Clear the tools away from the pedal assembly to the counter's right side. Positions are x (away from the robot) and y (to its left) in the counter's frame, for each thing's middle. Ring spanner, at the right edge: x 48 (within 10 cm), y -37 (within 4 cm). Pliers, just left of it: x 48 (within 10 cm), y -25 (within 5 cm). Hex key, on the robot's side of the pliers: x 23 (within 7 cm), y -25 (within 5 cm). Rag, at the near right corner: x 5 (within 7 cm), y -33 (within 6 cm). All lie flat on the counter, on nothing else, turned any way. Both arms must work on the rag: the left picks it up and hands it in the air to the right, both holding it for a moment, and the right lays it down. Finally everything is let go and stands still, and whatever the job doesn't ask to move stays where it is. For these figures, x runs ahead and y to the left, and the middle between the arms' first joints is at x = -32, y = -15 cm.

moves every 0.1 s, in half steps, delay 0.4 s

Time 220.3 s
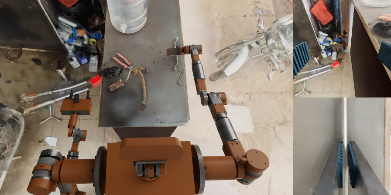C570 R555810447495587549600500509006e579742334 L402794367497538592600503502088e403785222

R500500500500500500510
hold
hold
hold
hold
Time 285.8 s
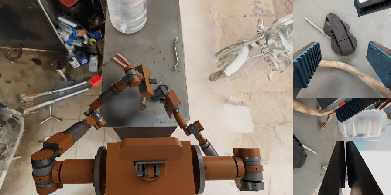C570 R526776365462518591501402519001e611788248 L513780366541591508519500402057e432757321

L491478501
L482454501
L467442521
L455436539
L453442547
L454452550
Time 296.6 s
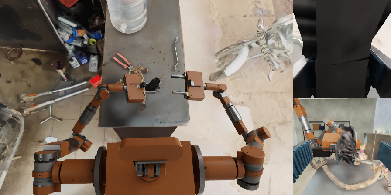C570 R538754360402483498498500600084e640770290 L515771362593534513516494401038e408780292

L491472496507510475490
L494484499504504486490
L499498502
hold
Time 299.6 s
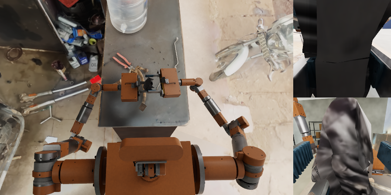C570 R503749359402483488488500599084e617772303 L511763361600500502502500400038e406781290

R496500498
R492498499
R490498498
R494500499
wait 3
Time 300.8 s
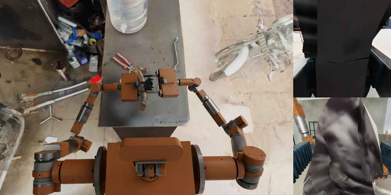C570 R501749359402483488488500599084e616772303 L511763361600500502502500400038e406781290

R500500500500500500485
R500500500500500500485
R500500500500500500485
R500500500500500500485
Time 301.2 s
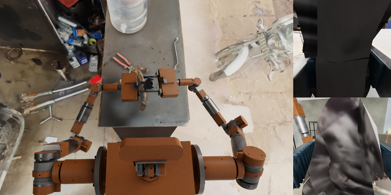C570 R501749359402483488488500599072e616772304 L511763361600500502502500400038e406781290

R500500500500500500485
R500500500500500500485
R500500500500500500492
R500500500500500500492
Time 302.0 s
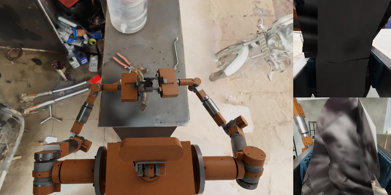C570 R501749359402483488488500599050e616772304 L511763361600500502502500400038e406781290

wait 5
L499500502500500500533
L499500502500500500533
L500500500500500500527
R500500500500500500485 L500500500500500500514
R500500500500500500492
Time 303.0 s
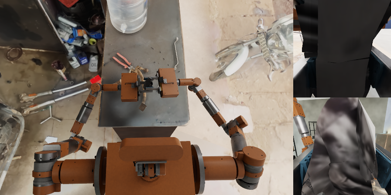C570 R501749359402483488488500599050e616772304 L511763361600500502502500400040e406781290

R500500500500500500485
R500500500500500500492
R500500500500500500485
R500500500500500500492
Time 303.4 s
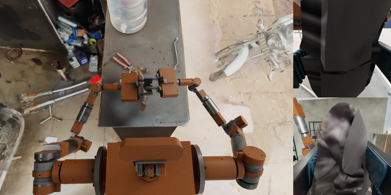C570 R501749359402483488488500599041e616772304 L511763360600500501501500400070e406781290

R500500500500500500485
R500500500500500500492
R500500500500500500485
R500500500500500500492
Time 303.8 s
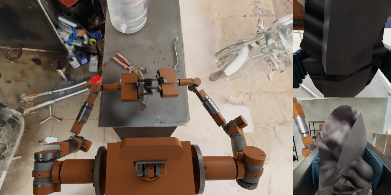C570 R501749359402483488488500599036e616772304 L511763360600500501501500400070e406781290

R500500500500500500492
R500500500500500500492 L483494499
L468490499
L471492501
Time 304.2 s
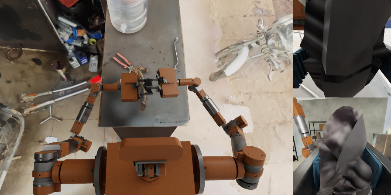C570 R501749359402483488488500599035e616772304 L511763360600500501501500400070e406781290

L478496501
L480496500
L483496499
L485496500
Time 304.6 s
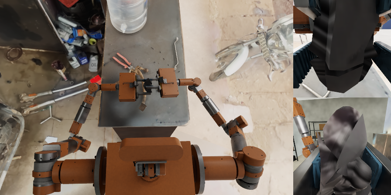C570 R501749359402483488488500599035e616772304 L508761360600499501501500400070e405780289

L487498501
L489498500
L491498501
L491498501
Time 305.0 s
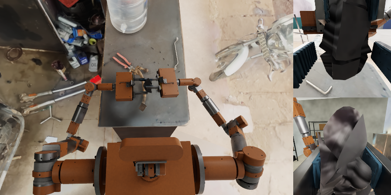C570 R501749359402483488488500599035e616772304 L504760361600499502502500400070e402780289

L491498501
L496498500
hold
hold
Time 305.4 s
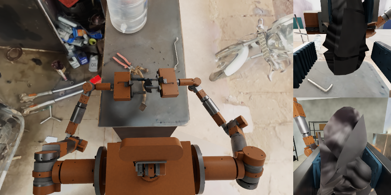C570 R501749359402483488488500599035e616772304 L502760361600499502502500400070e401780289

hold
R525506502500500496490
R549512504499500491490
R550518504502502479490
R543522501503502468490
R538524497504502465490
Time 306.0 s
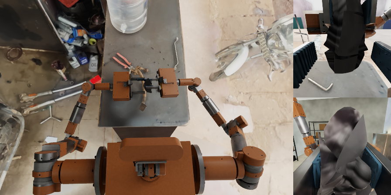C570 R502749358402484488487500599035e617772304 L501759361600499502502500400070e400780289

R535526494504502465490
R534528493504500465490
R532532492504500465490
R529534489503502467490e532468512
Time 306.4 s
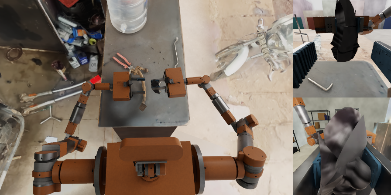C570 R511753359401502488488502599034e629767305 L501759361600499502502500400070e400780289

R529534489503502467490e524474510
R525532487504500465490
R523528488504500465490
R522528490503500467490
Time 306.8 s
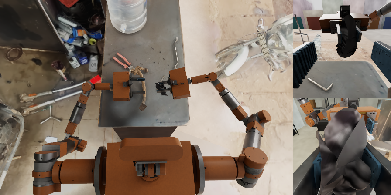C570 R518761357405529489489502599034e639757309 L501759361600499502502500400070e400780289

R522528490503500467490e488490519
R520528489504502465490e475500518
R516526489503502467490
R518526488503500467490
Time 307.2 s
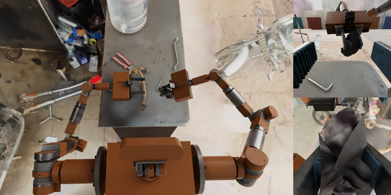C570 R523768354416553491491502600034e643751313 L501759361600499502502500400070e400780289

R518526488503500467490e464500524
R518528488503500467490e453512519
R514528487503500468490
R519532486503500467490
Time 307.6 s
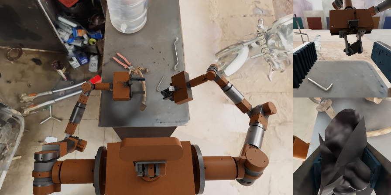C570 R528775352431572493493503600034e641748318 L501759361600499502502500400070e400780289

R520532489503500467490e449512517
R518536488503500467490e439524511
R512538483503500468490
R514540487503500467490
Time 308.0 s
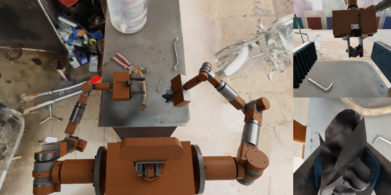C570 R534782349456590495494502600033e632747324 L501759361600499502502500400070e400780289

R515544491503500467490e436524503
R510548491502500475490e444544483
R500550489499500487490
R503542493499500491490
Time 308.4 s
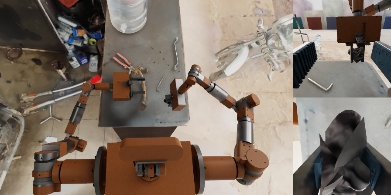C570 R538791346481598498495501600033e622749327 L501759361600499502502500400070e400780289

R504528495501500494490e480534476
R502524496e478538471
R496524494
R499520497
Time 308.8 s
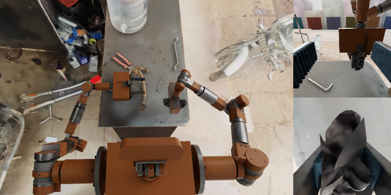C570 R541800345498600500495500600033e613754326 L501759361600499502502500400070e400780289

R501516498
R501514498e490520483
R500510500e486520481
R497510497
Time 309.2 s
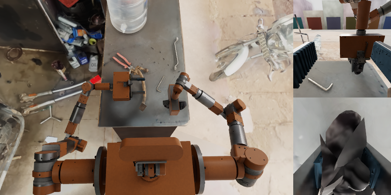C570 R541806345500600500495500600033e610759321 L501759361600499502502500400070e400780289

R500510500
R500510500
R501508498
hold
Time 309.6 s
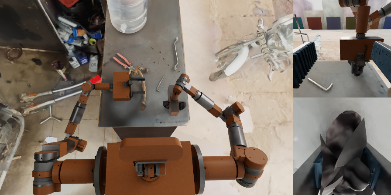C570 R541808345500600500495500600033e610762319 L501759361600499502502500400070e400780289

hold
hold
hold
R500504500
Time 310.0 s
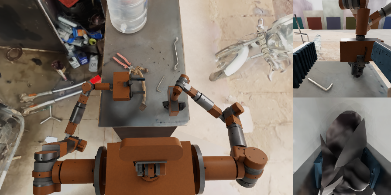C570 R541810345500600500495500600033e609763318 L501759361600499502502500400070e400780289

R500508500
R500508500
R500508500
R500504500
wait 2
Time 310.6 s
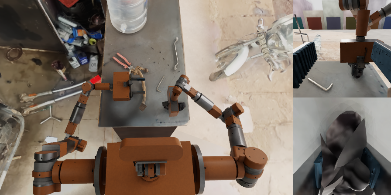C570 R541811344500600500495500600033e610763318 L501759361600499502502500400070e400780289

hold
R500500500500500500540
R500500500500500500540
R500500500500500500540
R500500500498500499534
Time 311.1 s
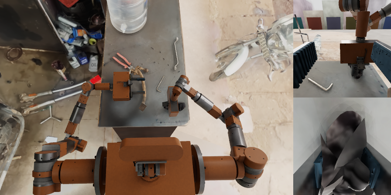C570 R541812344500600500495500600033e610763318 L501759361600499502502500400070e400780289

R500500500500500500521
R500500500500500500509
hold
hold
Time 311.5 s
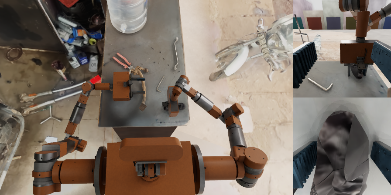C570 R541812344500600500495500600073e610763318 L501759361600499502502500400070e400780289

hold
hold
hold
hold
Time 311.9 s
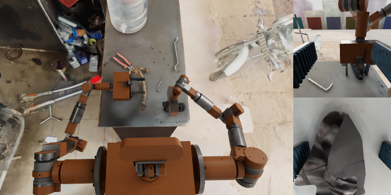C570 R541812345500600500495500600088e610763318 L501759361600499502502500400070e400780289

hold
R500480500
R500460500
R505442504
R509432504
R514436504e491490511
R519444502e493496506
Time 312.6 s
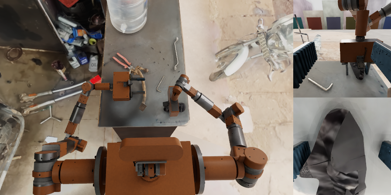C570 R542809344501600499495501600088e609762318 L501759361600499502502500400070e400780289

R509470499
R502494501
hold
hold
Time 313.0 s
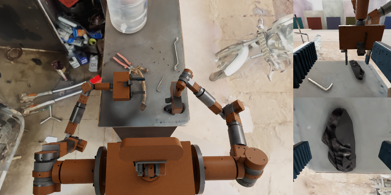C570 R544796345501600499496501600088e608759322 L501759361600499502502500400070e400780289

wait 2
R493518480500494500500
R490538458500488500500
R491542455500488500500
R491538459500490500500
R497530477
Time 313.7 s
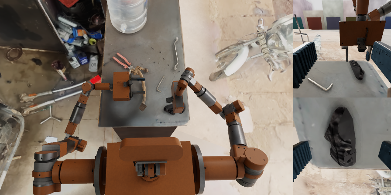C570 R545794344500600500495500600088e608759322 L501759361600499502502500400070e400780289

R501522494
R500516500
R500514500
R500512504
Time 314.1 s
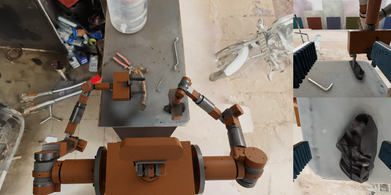C570 R542802336500600500487500599088e609764317 L501759361600499502502500400070e400780289

R501508509
R500508511
R498508510e493504495
R500508511e493504495
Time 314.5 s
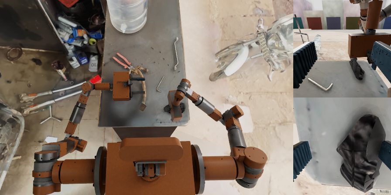C570 R542805336500600500486500599088e609765315 L501759361600499502502500400070e400780289

R499510513
R497506516
R497502518
R497496523
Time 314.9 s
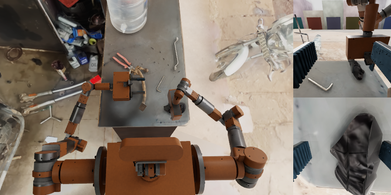C570 R542807338500600500487500599088e609765315 L501759361600499502502500400070e400780289

R498490525
R498472514
R500454504
R507438503
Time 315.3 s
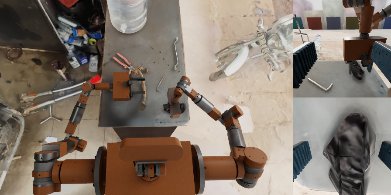C570 R542808341500600500487500599088e609765316 L501759361600499502502500400070e400780289

R514428504
R520432504e490486513
R525440502e492492508
R512468498
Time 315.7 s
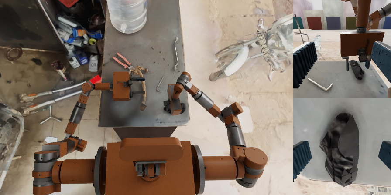C570 R542801344501600499486501599088e607762319 L501759361600499502502500400070e400780289

R502494501
hold
hold
R493518475
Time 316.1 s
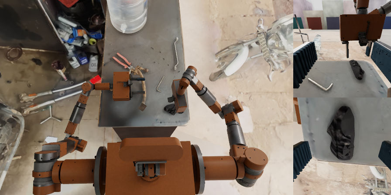C570 R546788344500600499487501599088e606759322 L501759361600499502502500400070e400780289

R487536453
R486540446
R487540449
R489540456
R492534464
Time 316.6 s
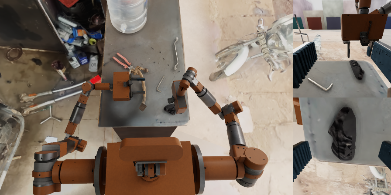C570 R546789341500600500487500599088e606760321 L501759361600499502502500400070e400780289

R493526471
R495516481
R498516490
R499520497
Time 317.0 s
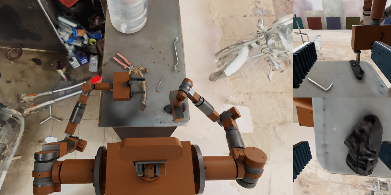C570 R543798331500600500487500599088e605767314 L501759361600499502502500400070e400780289

R500518496
R502514496
R501512498
R501510498
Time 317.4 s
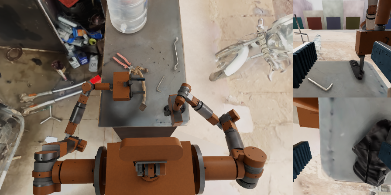C570 R542802328500600500486500599088e605769311 L501759361600499502502500400070e400780289

R499510497
R499510497
R501510498
R501506498
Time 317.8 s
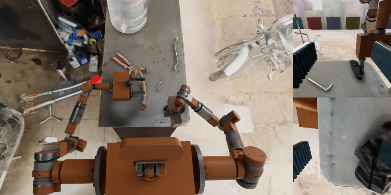C570 R542805327500600500486500599088e606770309 L501759361600499502502500400070e400780289

hold
hold
hold
R499502508
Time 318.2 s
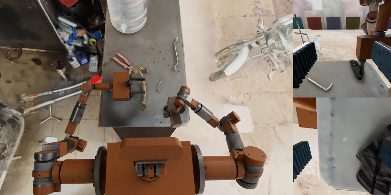C570 R541807327500600500486500599088e607771308 L501759361600499502502500400070e400780289

R498502514
R498498514
R498494514
R497494516
R497494516
R498496519
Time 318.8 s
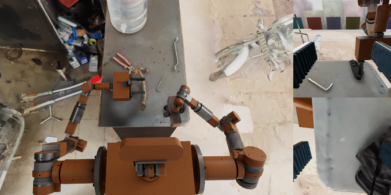C570 R541807328500600500487500599088e607771309 L501759361600499502502500400070e400780289

R498498521
R497498523
R497500523
R497500523
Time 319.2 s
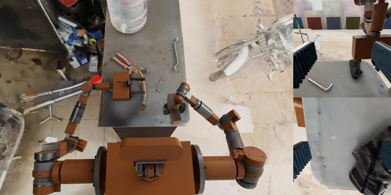C570 R541806332500600500487500599088e606769311 L501759361600499502502500400070e400780289

R497498523
R497476516
R501458509
R510440513
